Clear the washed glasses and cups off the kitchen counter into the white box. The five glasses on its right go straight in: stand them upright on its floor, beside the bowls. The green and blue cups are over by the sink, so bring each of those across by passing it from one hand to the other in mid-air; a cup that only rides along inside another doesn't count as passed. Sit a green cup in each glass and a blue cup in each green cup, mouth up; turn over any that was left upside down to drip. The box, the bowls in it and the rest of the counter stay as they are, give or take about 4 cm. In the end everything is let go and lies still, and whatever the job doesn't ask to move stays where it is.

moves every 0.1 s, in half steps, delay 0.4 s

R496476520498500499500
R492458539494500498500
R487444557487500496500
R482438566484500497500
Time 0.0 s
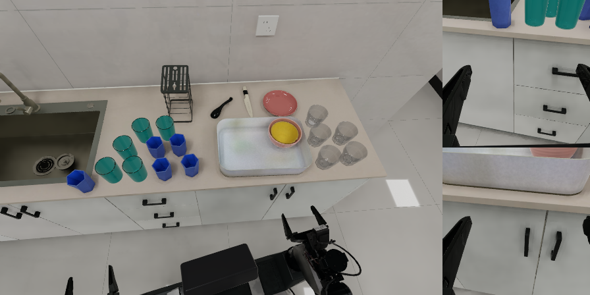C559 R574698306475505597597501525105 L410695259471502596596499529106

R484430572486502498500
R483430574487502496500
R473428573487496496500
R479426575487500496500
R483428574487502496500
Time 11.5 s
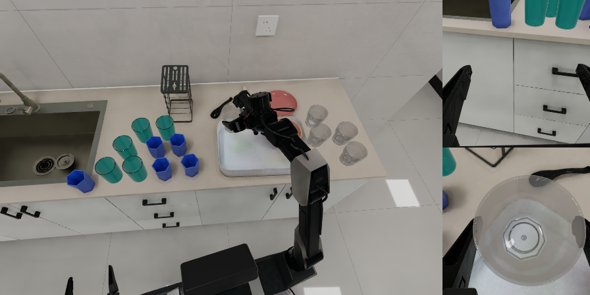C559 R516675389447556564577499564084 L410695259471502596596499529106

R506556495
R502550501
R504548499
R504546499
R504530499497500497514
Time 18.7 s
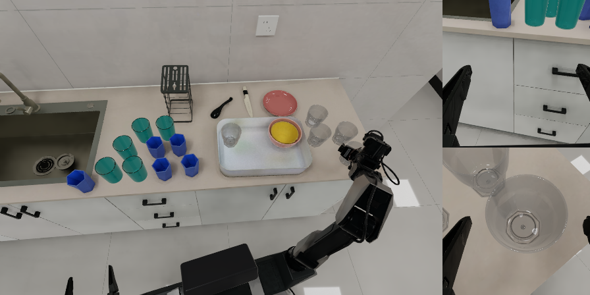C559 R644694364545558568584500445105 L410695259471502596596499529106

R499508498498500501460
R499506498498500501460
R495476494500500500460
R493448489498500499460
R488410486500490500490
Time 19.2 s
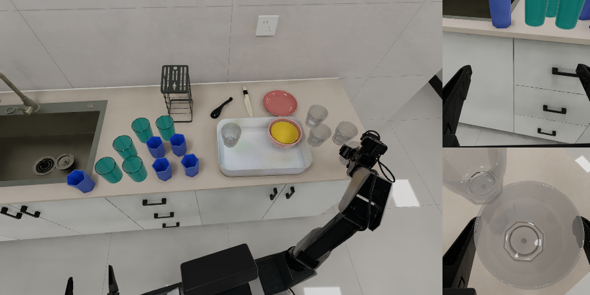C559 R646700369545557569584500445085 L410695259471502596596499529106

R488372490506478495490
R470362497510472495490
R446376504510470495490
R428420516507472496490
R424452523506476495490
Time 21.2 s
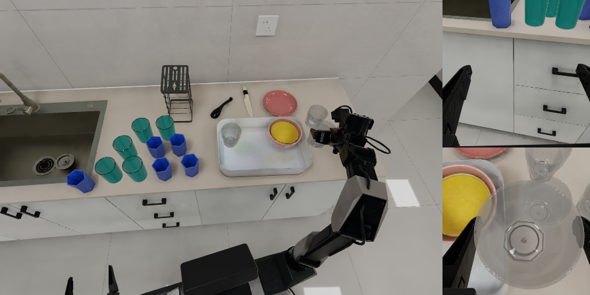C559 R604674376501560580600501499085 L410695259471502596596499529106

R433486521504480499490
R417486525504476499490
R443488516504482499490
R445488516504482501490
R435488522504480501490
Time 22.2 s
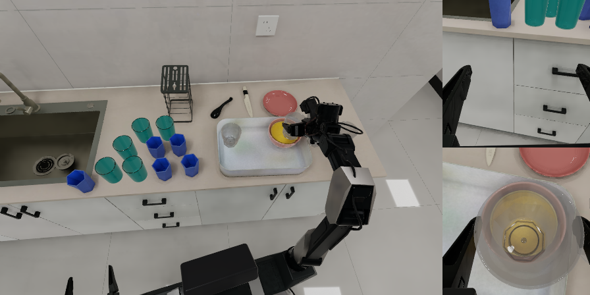C559 R575674385477560577596500529085 L410695259471502596596499529106

R441490515504482499490
R454490515504486501490
R459488512504488501490
R457486512504488501490
R462488507504488501490
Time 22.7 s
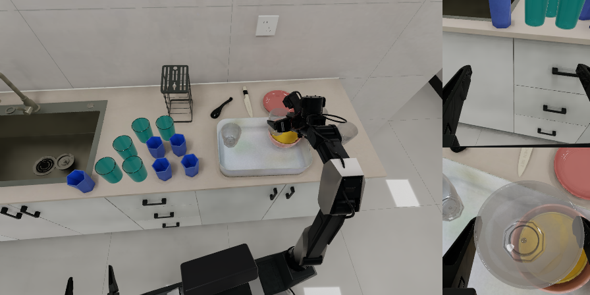C559 R561673390465560572590500543085 L410695259471502596596499529106

R469488507504490501490
R475488505504492499490
R475488505504492499490
R476488503502494501490
R476486503504494501490
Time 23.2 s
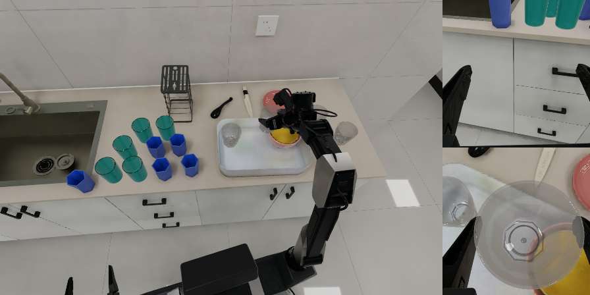C559 R553674392459560569586501551085 L410695259471502596596499529106

R478486504504492501490
R482488503504494501490
R489488501
R492488500
R494486498
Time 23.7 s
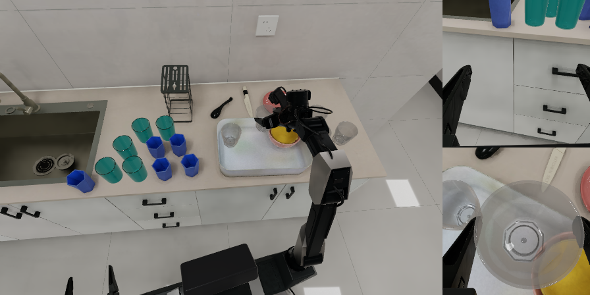C559 R549674393456560567584500554085 L410695259471502596596499529106

R494486498
R494486498
R494486498
R496488499
R498492499
R500496500
hold
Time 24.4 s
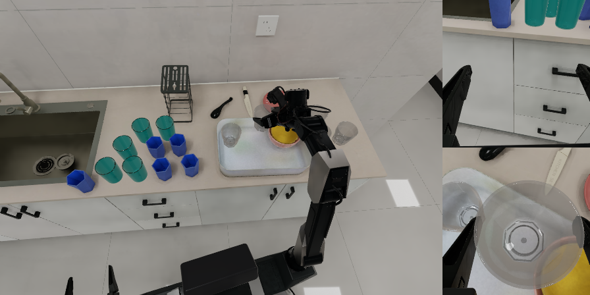C559 R548673394455560566583501556085 L410695259471502596596499529106

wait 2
R481510507500510500490
R464520514500520500490
R464550508498520499490
R481574500498520499490
R499576496494518498490
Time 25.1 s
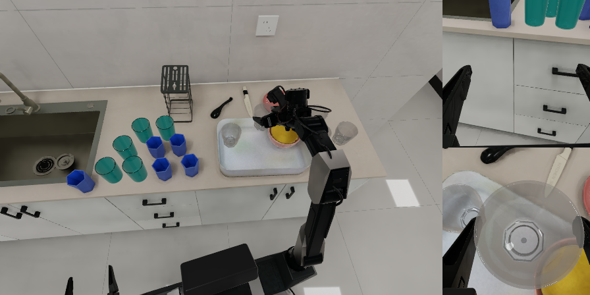C559 R547672394456559568584500554085 L410695259471502596596499529106

R502574492496518499490
R501570498500520500490
R498556493498512499490
R498550493496504499490
R500544500
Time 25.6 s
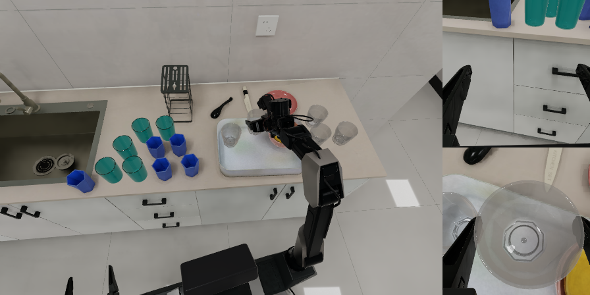C559 R543684396469558575592500538085 L410695259471502596596499529106

R501546498
R502546499
R502530499496502499514
R502516501498502499511
R502508501498502499509
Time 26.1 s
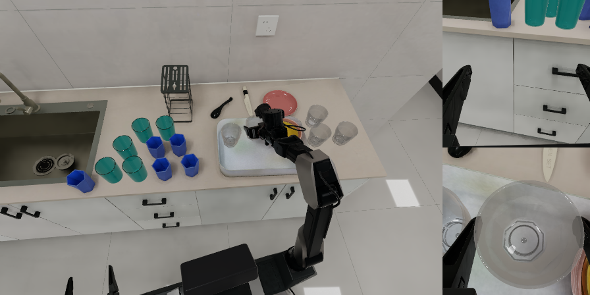C559 R543694396474557578595500532085 L410695259471502596596499529106

R503514497
R501514496
R501516496
R501514496
R501510498
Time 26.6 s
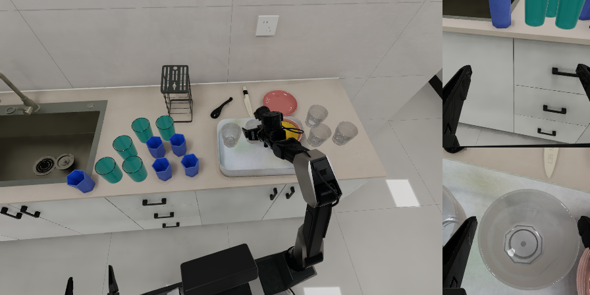C559 R543697396474557578595500532095 L410695259471502596596499529106

R505478491
R510448486
R534438483502506501512
R559444485504514501512
R570462482499518502507
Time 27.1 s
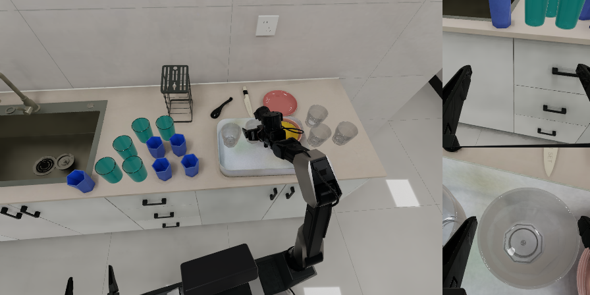C559 R543698396475558577595500531095 L410695259471502596596499529106

R581482483496520501500
R581494481496520499500
R583500482498520499500
R557500486498514499500
R558498489498514499500
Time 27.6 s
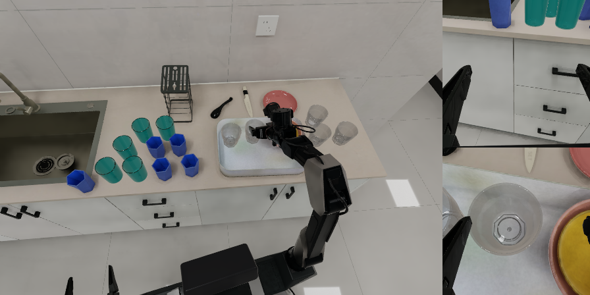C559 R552688391480559578597500524105 L410695259471502596596499529106

R567498487498516501500
R583502482496520501500
R559500487498514499500
R557500486498514499500
R567502485498516499500
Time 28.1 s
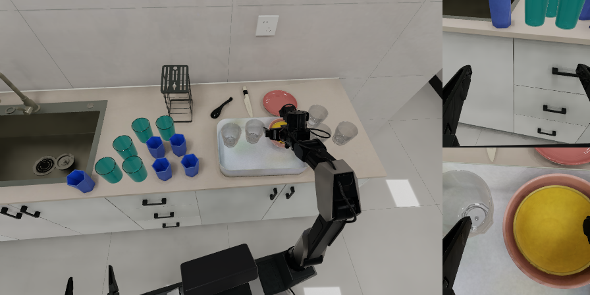C559 R567688388491561578599500511105 L410695259471502596596499529106

R583502482498520501500
R559500487498514501500
R557500486498512499500
R565500485498516499500
R579500482498520499500
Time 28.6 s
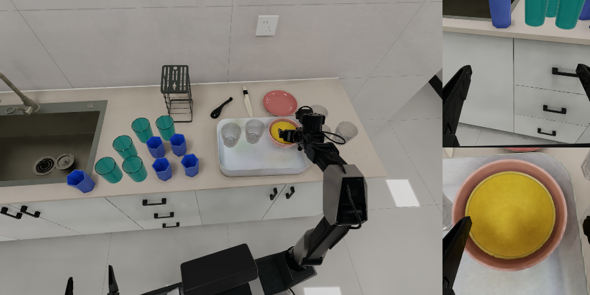C559 R583688385501563578600500498105 L410695259471502596596499529106

R557500486498514499500
R548502487498510499500
R543500488498510499500
R543500488498510501500
R534500492498508499500
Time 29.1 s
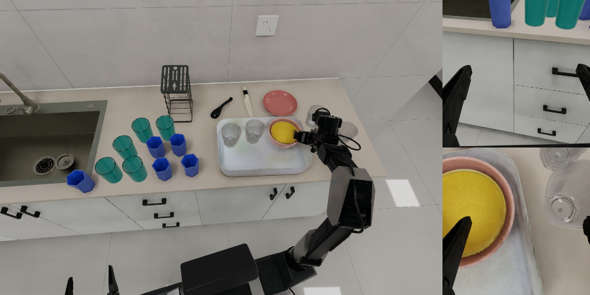C559 R597689382511564576599501486105 L410695259471502596596499529106

R529498494500506500500
R525498495500506500500
R523500494
R520500496498504499500
R520500496498504499500
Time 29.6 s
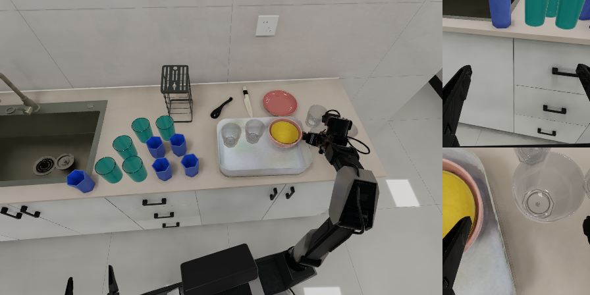C559 R606689380515566574598500479105 L410695259471502596596499529106

R521498498500506500500
R515500498
R509500499
R506500500
R506500500
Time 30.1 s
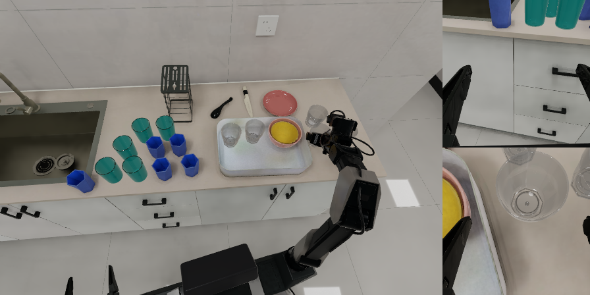C559 R610689379518566573597500476105 L410695259471502596596499529106

R506500500
hold
hold
hold
hold
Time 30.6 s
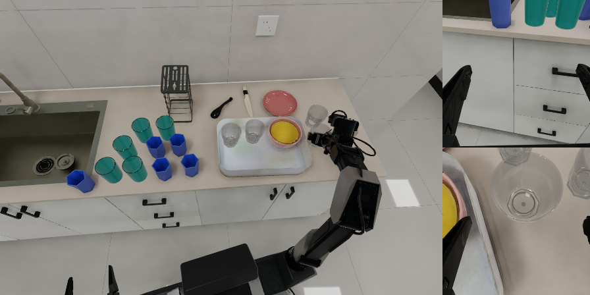C559 R611689378519566573597500475105 L410695259471502596596499529106

hold
R505514525
R512530550
R509530538
R508538536
R510540541
R509540538
R505546525
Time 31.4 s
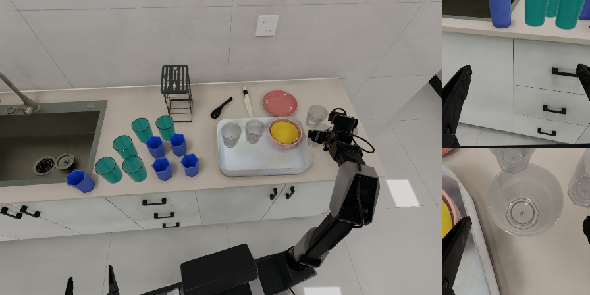C559 R612692383519566572597500474105 L410695259471502596596499529106

R503528511498498499460
R499514504498498499460
R500506500500500500460
R498504499500500500460
R497478491500500500460
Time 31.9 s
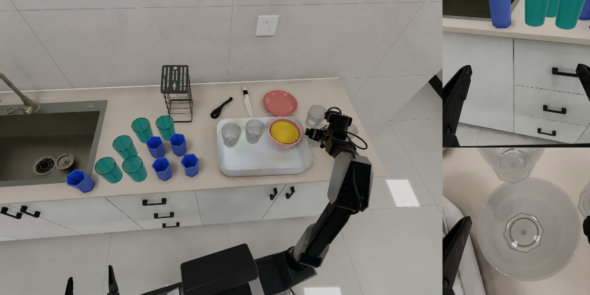C559 R614699391519566573597500474099 L410695259471502596596499529106

R493450481498500499460
R490416472500492500490
R489378474507484498490
R485362473511480497490
R480364469511480497490
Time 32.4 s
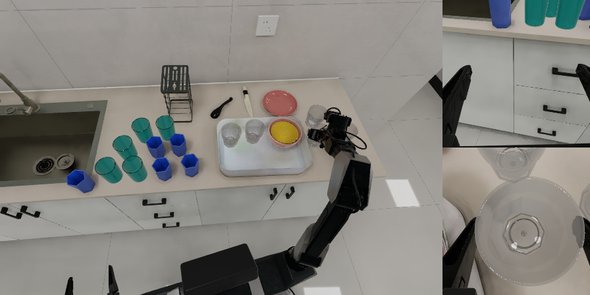C559 R614700390519568571597500475085 L410695259471502596596499529106

R459402471509480499490
R443434476507482498490
R430458476504482499490
R418470481504482499490
R418478481506482500490
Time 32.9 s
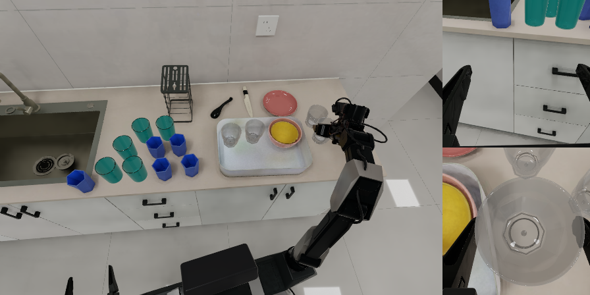C559 R610678382508569572599500489085 L410695259471502596596499529106

R417486479504480499490
R448486486504488499490
R447486488504488499490
R435488486504486499490
R416488480504480499490
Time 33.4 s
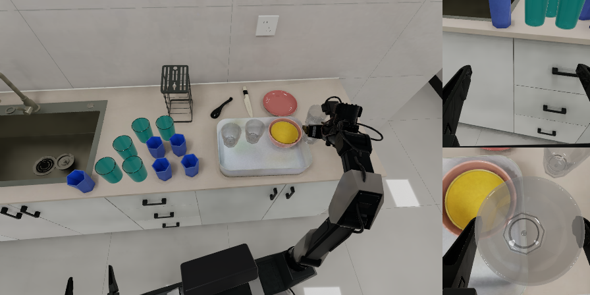C559 R594673377498568573600500502085 L410695259471502596596499529106

R443486487506486500490
R447486488506488500490
R435488486506486500490
R418488481504480501490
R443486487504486501490
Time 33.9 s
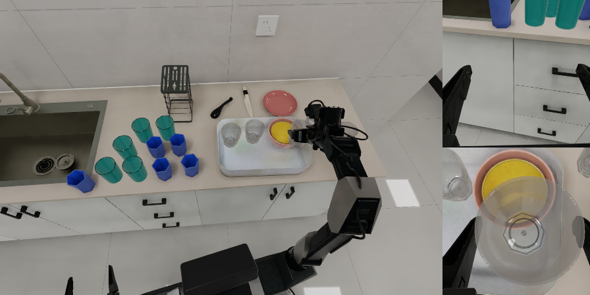C559 R580673374490569572599500514085 L410695259471502596596499529106

R448488486504488501490
R436488483506486500490
R417488479506480502490
R446488485504486501490
R447488488504488501490
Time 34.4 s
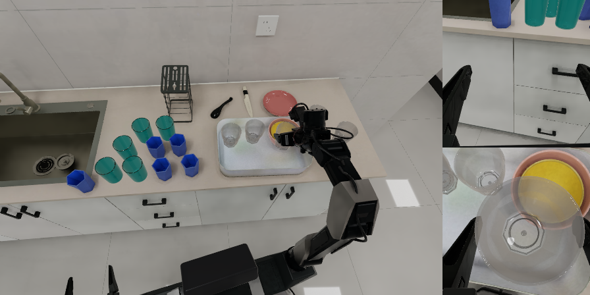C559 R567673371483569571597500523085 L410695259471502596596499529106

R436488484504486501490
R416490480504480501490
R443492487504486501490
R447492490504488501490
R435492486504486501490
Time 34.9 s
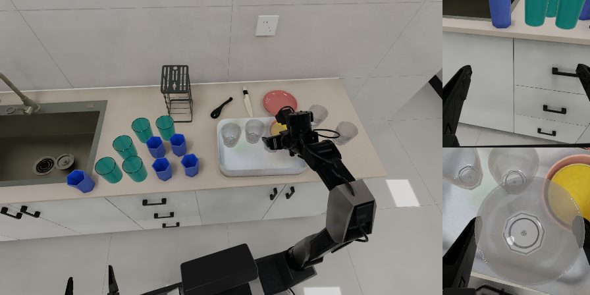C559 R554673368476568569594500533085 L410695259471502596596499529106

R423492485504482501490
R443492489503488503490
R457490491503490503490
R459488491504490501490
R459490491504490501490
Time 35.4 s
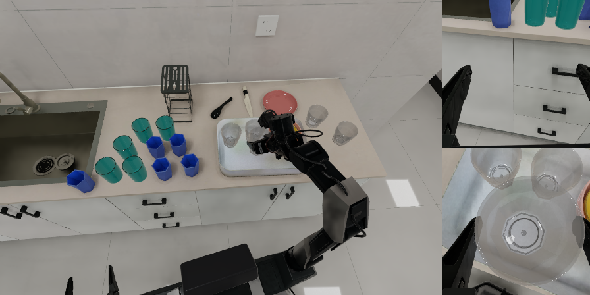C559 R539673364468569566590500544085 L410695259471502596596499529106

R464492493504492501490
R471492493503494503490
R475490494503494503490
R476488495503496503490
R478488497503496503490
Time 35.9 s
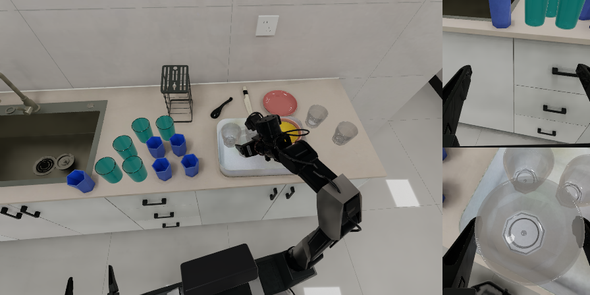C559 R529673362463568563586500551085 L410695259471502596596499529106

R478490495504494501490
R481492494504494501490
R485492495
R490490497
R494490500
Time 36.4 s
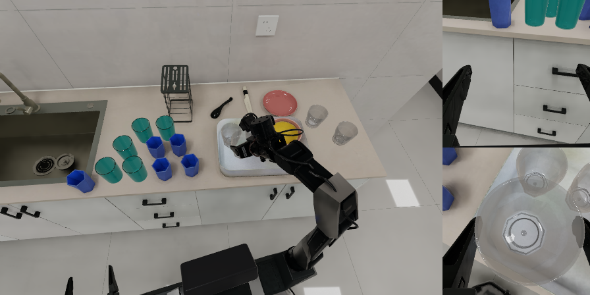C559 R525673361461568562585500553085 L410695259471502596596499529106

R494488500
R494488500
R494488498
R496490499
R498492499
R500494500
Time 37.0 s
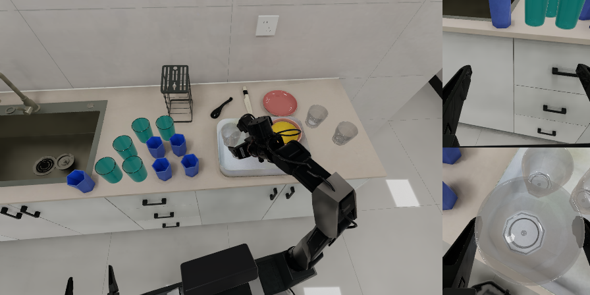C559 R523674361460568561584500554085 L410695259471502596596499529106

R500496500
hold
hold
hold
R485512489
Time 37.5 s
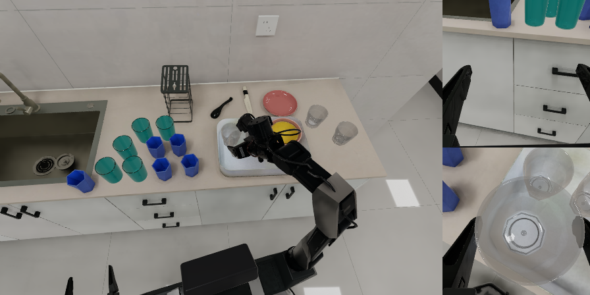C559 R523672361459567562584500555085 L410695259471502596596499529106

R469526480
R474554482
R490574491
R503566497
R505568497
R504568501
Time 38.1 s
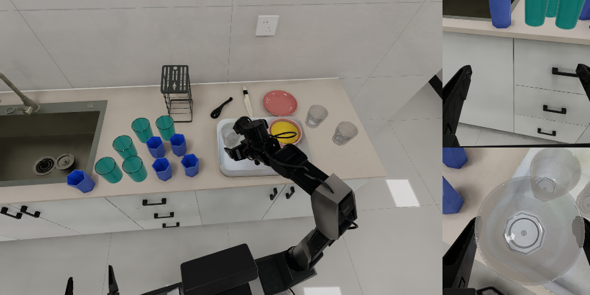C559 R519675359459566563583500555085 L410695259471502596596499529106

R507568498
R507562496
R502544501
R502538501
R502526501496502499514
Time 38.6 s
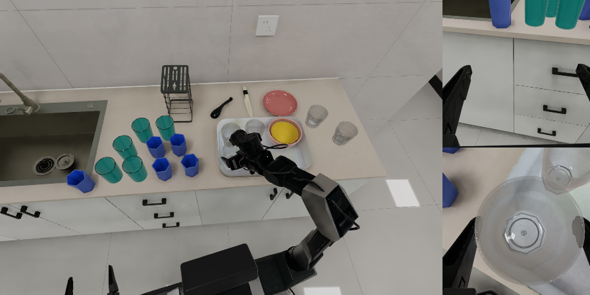C559 R518690358458566563583500556085 L410695259471502596596499529106

R504516501496502499512
R504508501498502499509
R502510499
R503512497
R505512497
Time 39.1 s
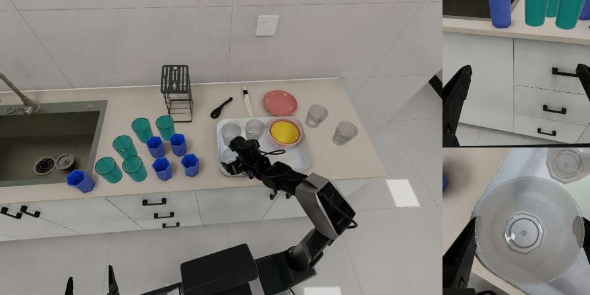C559 R518697358458566562583500556090 L410695259471502596596499529106

R504510499
R502508499
R508476494
R516446490
R538438499504508501511
R562448511507516504511
R576466513504520501507
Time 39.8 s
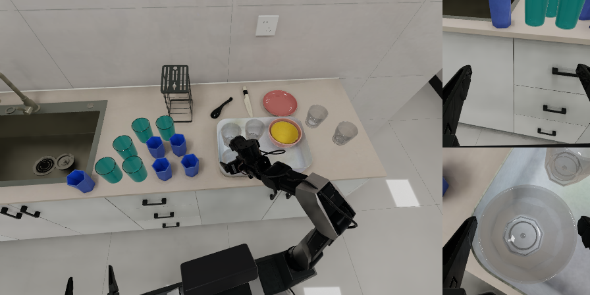C559 R518697358459567562583500555095 L410695259471502596596499529106

R550482507500514500500
R550492509502514501500
R563498513502516499500
R580500518502520499500
R559496514504514501500
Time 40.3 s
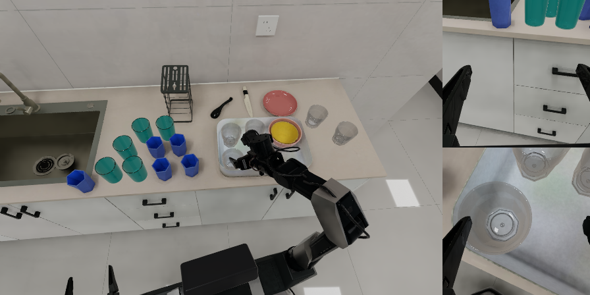C559 R529687358464566566588500548105 L410695259471502596596499529106

R557498513504514501500
R567498514502516501500
R579498516502520501500
R557498511502514501500
R557498511502514499500
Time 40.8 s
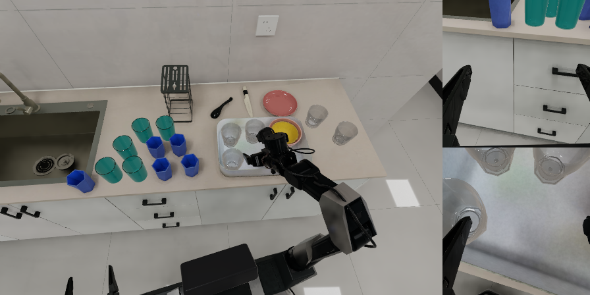C559 R543688361473565571593499536105 L410695259471502596596499529106

R566498516504516499500
R578498518504520501500
R557500511502514501500
R557500511502514499500
R567498514502516499500
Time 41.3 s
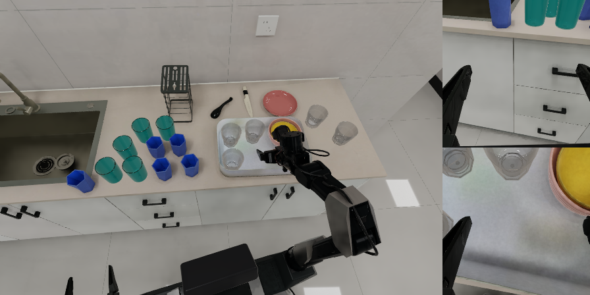C559 R557688364483565574597499524105 L410695259471502596596499529106

R579498516502520501500
R557500513502514501500
R557500513502514499500
R566500516502516499500
R580502518502520501500
